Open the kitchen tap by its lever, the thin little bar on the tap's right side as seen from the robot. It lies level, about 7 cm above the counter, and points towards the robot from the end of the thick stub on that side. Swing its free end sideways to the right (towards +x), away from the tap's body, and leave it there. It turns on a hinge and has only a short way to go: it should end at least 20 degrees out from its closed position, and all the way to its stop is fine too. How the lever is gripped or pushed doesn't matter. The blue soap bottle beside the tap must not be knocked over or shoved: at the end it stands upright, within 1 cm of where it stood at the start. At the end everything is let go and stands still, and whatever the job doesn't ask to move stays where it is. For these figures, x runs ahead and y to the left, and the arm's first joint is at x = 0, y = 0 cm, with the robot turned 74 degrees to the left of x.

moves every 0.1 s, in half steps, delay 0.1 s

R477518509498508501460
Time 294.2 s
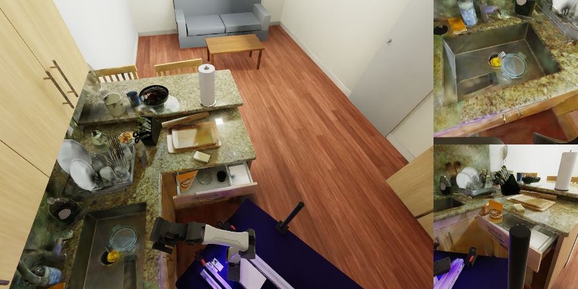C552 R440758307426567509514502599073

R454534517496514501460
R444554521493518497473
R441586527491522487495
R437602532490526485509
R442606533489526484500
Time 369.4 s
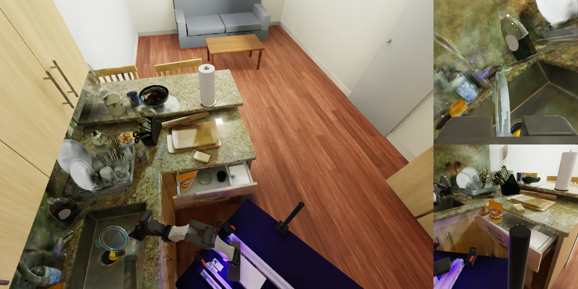C552 R382797323401511506511560580005

R578466497439492506496
R579474499440492505496
R579478499439494503496
R579480499439494503496
R579480499439494503496
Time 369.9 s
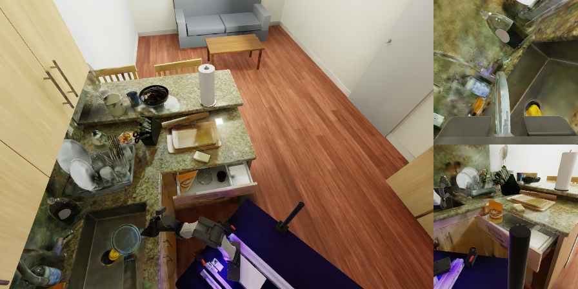C552 R398798325401513500511584553005

R579480499439494503496
R580482500439494503496
R579484499440494500496
R577494498441494499496
R569500498448494499496
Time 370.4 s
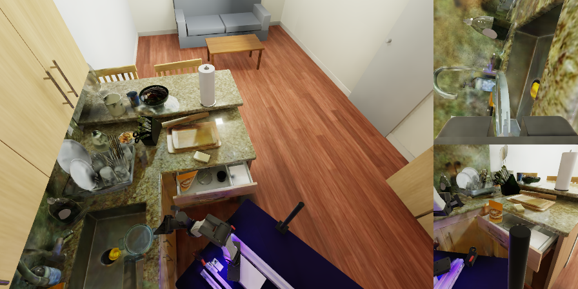C552 R415800326401514495513597520005

R548496496460494501496
R533504494473496499496
R521508495483496500496
R519520499488498496496
R515524504491500497496
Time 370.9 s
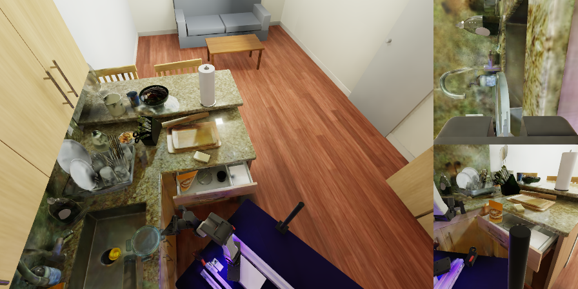C552 R424802326401514491514599502005

R513528505491500494496
R511530505491500494496
R511528505491502494496
R509528506494502495496
R509526506494502495496
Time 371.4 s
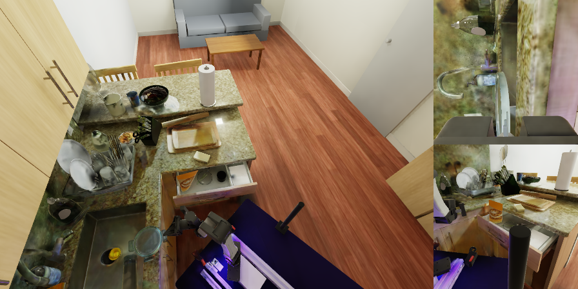C552 R426806326402516491516599500005

R507522507494500495496
R506518505495500496496
R503514505
R502514503
R502512503
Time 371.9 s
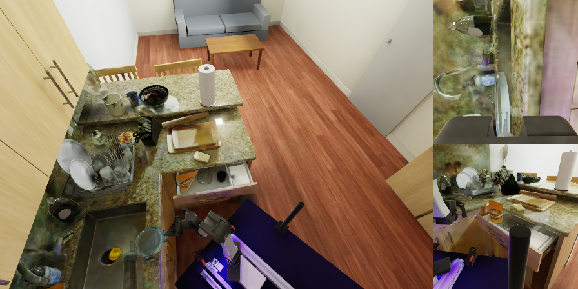C552 R427807326402517491518598499005

R502512503
R502510503
R502508503
R502504503
hold
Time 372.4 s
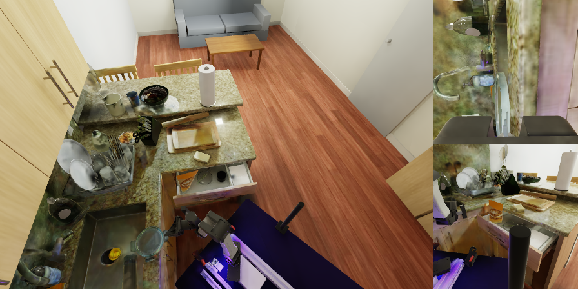C552 R427809327402518490519598498005

hold
hold
hold
R498508501
R500516500
R500522500
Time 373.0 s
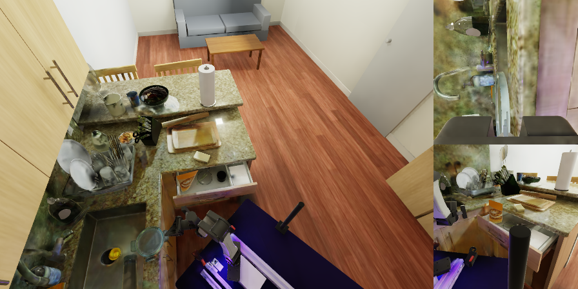C552 R427809327402518490518598498005

R500518500
R500514500
R500514500
R500514500
R500514500
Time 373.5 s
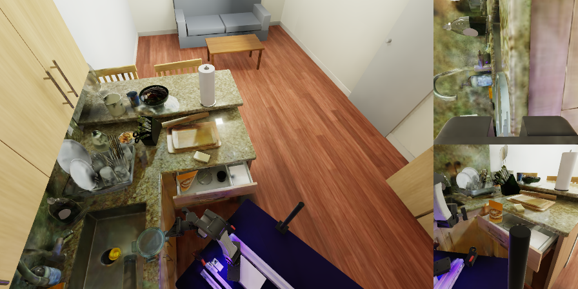C552 R427813327402518490518598498005

R500514500
R500512500498500497540
R500510500498502497540
R500508500498502497534
R500508500498502497513
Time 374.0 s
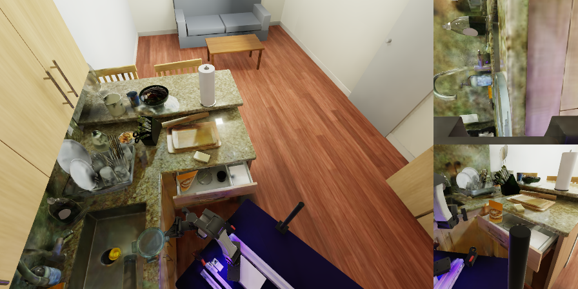C552 R427814327402517490517598499040

R500508500
R500506500
R500506500
R500504500
hold
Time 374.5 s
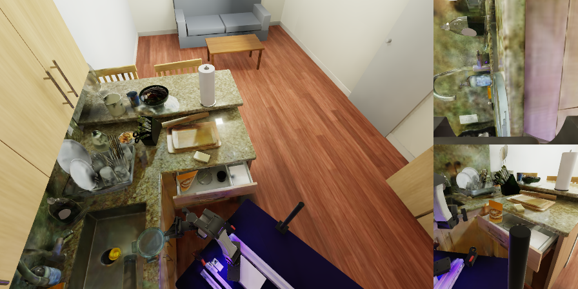C552 R428815327402518490518598498047

hold
hold
hold
hold
R520496501
R540492502
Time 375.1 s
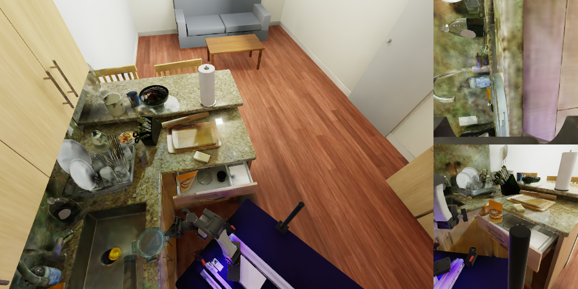C552 R428815327402519491519598497047

R557476505507494503494
R561450511516490506494
R535432512535480508500
R512430511550472509500
R494434512558466511500
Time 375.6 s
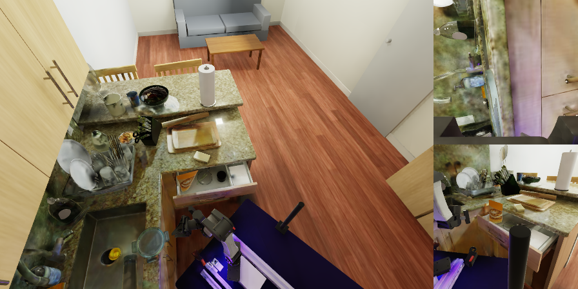C552 R438815328404527489528596495039

R483426524566466515500
R482424530569466515500
R482424530572466516500
R483424531572466516500
R482424534573466518500
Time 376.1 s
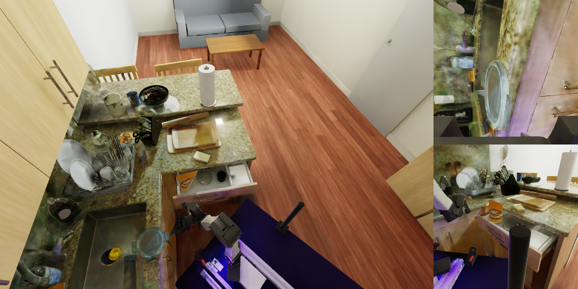C552 R438810329410537478531592523039

R470430533573464518500
R460436533573464518500
R446446530572466516500
R438460526570466513500
R432478525565468509500
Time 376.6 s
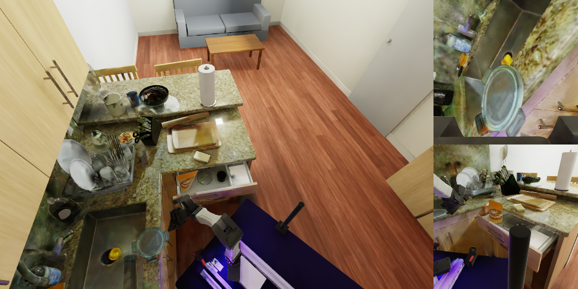C552 R434803333414544473523579557039

R432488528562470506500
R432490528561470504500
R430486529561470504500
R428482530562470506500
R428482533562470506500
